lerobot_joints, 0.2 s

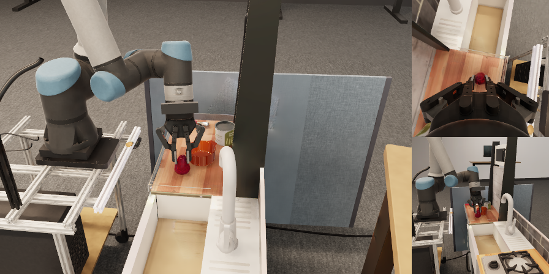R joints -203 -85 151 -167 -105 55, 337 -68 56, 6 -32 -95, -98 -19 0, 24. Camera 490 -933 668, -9 84 -53, 99 10 0
{"j1.pos": -202.8, "j2.pos": -85.0, "j3.pos": 151.5, "j4.pos": -167.4, "j5.pos": -105.5, "j6.pos": 54.9, "grip.pos": 28}

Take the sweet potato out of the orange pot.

{"j1.pos": -202.9, "j2.pos": -83.7, "j3.pos": 151.8, "j4.pos": -168.9, "j5.pos": -105.6, "j6.pos": 55.0, "grip.pos": 0}
